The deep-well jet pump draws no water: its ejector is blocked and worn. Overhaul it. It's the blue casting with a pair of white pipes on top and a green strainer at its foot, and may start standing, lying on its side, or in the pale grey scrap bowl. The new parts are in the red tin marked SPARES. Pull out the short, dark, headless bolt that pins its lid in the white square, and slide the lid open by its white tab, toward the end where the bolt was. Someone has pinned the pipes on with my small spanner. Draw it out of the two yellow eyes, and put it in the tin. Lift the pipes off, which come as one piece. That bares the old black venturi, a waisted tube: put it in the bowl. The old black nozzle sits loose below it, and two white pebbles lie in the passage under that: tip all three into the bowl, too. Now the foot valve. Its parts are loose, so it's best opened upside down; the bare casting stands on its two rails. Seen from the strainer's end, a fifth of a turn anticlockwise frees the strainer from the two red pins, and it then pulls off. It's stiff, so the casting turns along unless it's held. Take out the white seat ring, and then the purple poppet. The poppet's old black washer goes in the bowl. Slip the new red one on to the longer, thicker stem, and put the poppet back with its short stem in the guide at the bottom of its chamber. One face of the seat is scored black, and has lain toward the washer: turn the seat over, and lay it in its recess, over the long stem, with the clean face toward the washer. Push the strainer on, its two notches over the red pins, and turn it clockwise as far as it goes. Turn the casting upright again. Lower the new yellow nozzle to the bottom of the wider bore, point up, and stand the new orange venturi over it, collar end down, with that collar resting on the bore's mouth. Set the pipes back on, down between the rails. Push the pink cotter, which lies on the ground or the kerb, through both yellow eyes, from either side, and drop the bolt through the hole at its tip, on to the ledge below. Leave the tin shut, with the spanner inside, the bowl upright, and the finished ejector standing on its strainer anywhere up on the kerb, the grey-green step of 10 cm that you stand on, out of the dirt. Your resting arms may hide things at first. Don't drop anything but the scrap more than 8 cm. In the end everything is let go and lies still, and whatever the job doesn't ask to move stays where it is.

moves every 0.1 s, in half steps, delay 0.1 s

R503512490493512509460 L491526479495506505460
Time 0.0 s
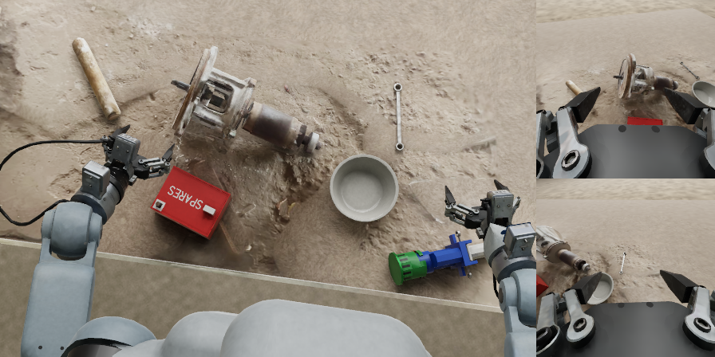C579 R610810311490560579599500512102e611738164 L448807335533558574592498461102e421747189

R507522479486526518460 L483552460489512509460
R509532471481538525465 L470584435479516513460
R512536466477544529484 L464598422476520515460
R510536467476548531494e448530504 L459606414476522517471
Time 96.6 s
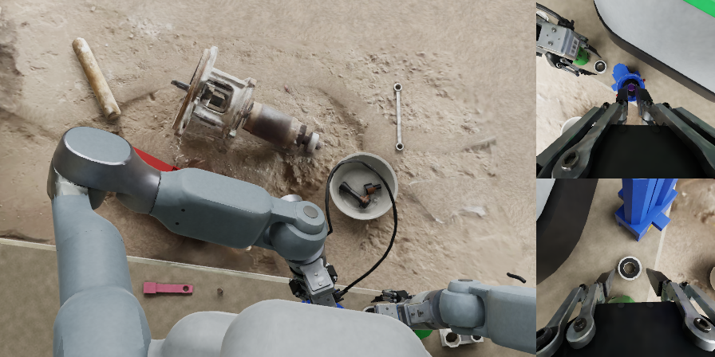C579 R568856242459591495488500599059e645711230 L535823248519591462408503461012e436725295

R523430503 L504446501
R522420511502500504467 L504442503
R517410520503502506467 L504436503
R483416560506504517475 L493422509487488492490
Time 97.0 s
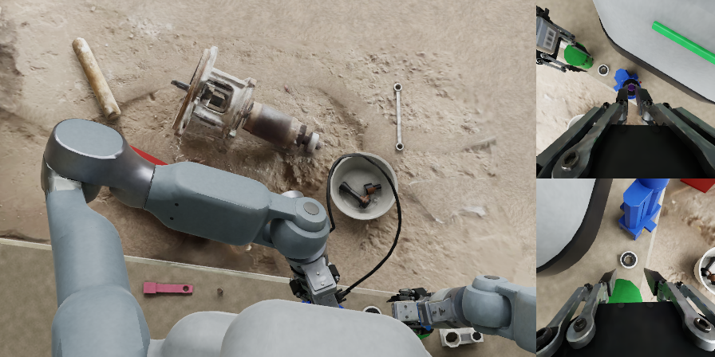C579 R574842243459591495488500599043e650700223 L535813247519590462408503461012e433721296

R448424599512506531492 L481410512472478483490
R442430618514508535500e500504498 L471416526465466480490e369484431
R449434613512508531500e498510502 L470418522459462477490e373488415
R447434609510510531500 L464426522457462477490
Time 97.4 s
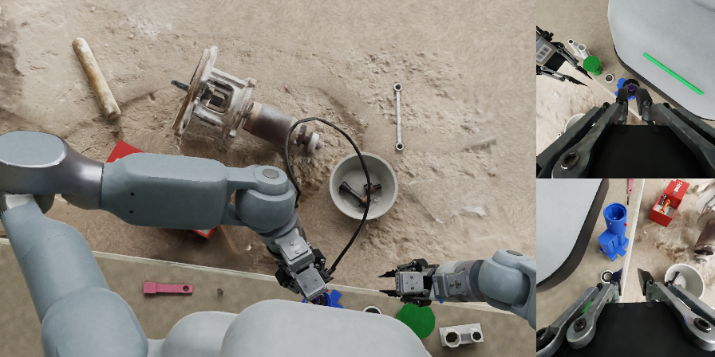C579 R564826261441580503494491599027e652696220 L530796249536578448416503445012e415716288

R443432608510510533500 L465430528459462477490
R439428598513510537500 L463440541463458476490
R432422589515510538500 L460448549463456476490
R424416568515510542500 L458460566465456476490
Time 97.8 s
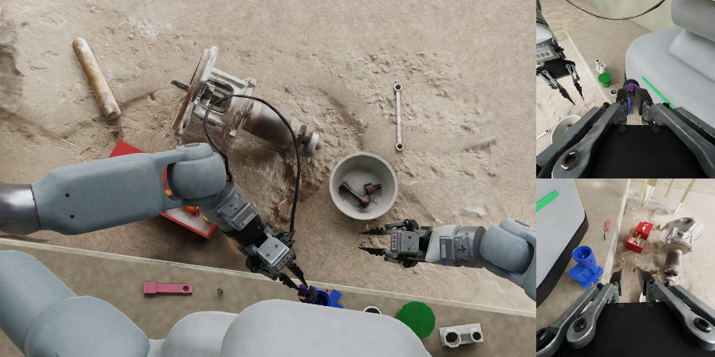C579 R551811282422562514505483598027e651699224 L523781254564551442435496424012e395711271

R414410551514510547500 L459472580469454476490
R409408529514512547500e488542497 L458492602475450477490
R405406518514512547500e485552492 L455506612477450479490
R414418506511510543500 L455516622479450478490e492518465
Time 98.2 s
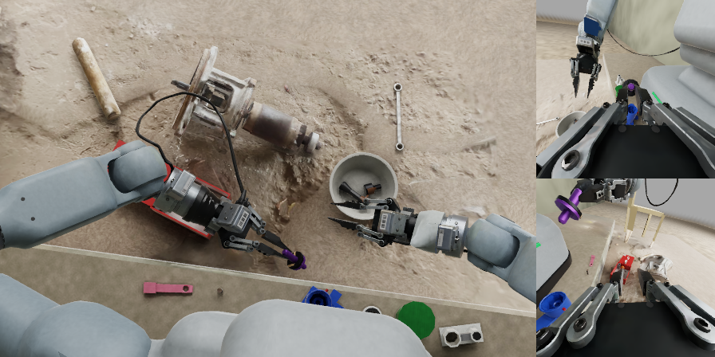C579 R534792292409531527520476595027e649705226 L516774271588525459461487409012e387707260

R428430505508508535500 L455522626481450478490e498532470
R462464501504504518500 L463522607486456482490
R483488496 L470518586488466487490
L484510546495482493490
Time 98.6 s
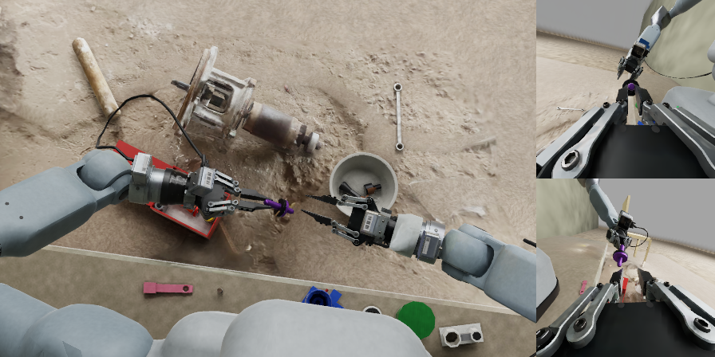C579 R523781293406512533529476593027e646712226 L508776294599507488490478403012e386710255

Re499508490 L494506515
Re499508490 L500500502
L500498502
L500498502
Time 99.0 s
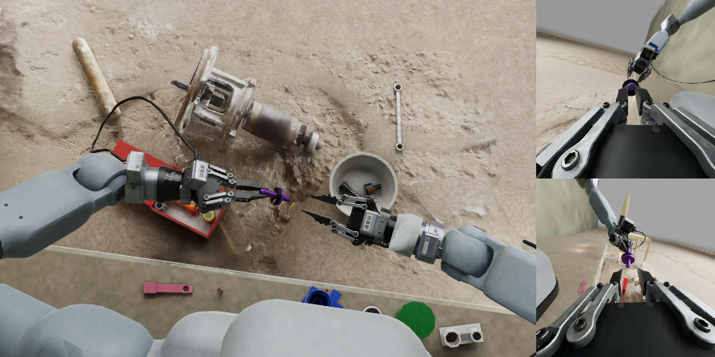C579 R523781294406511533530476593027e646713225 L507777297600505493495477403012e387712255

L500498502
L500498502
L500498502
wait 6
R475504509500500504500
R450508518499502510500
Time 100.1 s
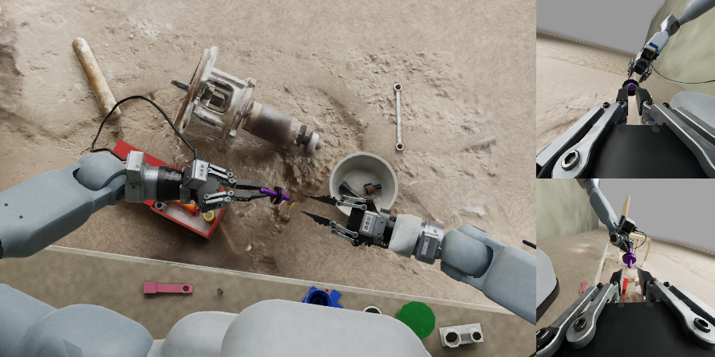C579 R522781293406511532529476593027e645714226 L507777298600505493495478403012e387712255

R450508518499502508500
R467508514
R483504512e489524491
R489502507e492522485
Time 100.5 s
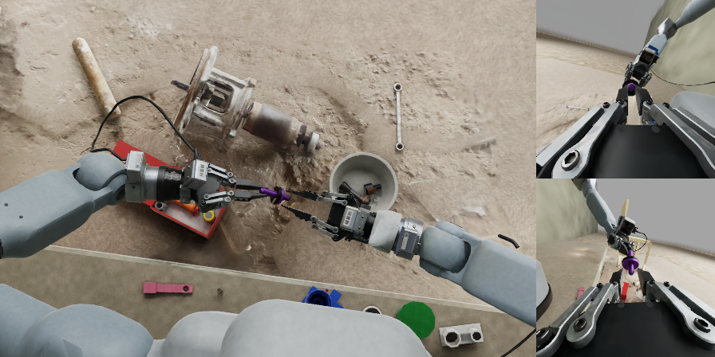C579 R514782296406507533531478593027e642719230 L507777298600505493495478403012e387712255

R499502504
hold
R500502502500500500473
R500502502500500500473
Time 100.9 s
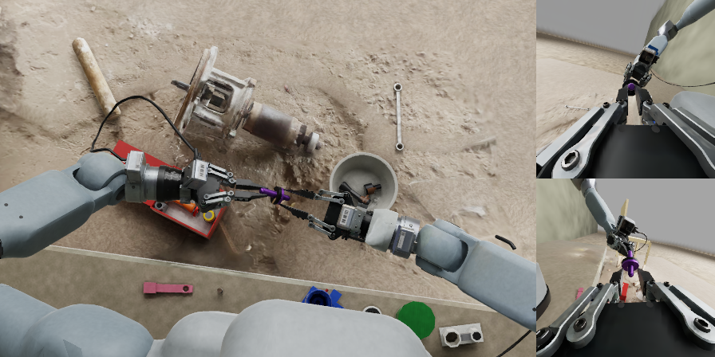C579 R513782296406507533531478593022e641722228 L507777298600505493495478403012e387712255

R500502502500500500483
R500502502500500500491
R500500502500500500491
R500500502500500500491
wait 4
L500498502500500500516
L500498502500500500516
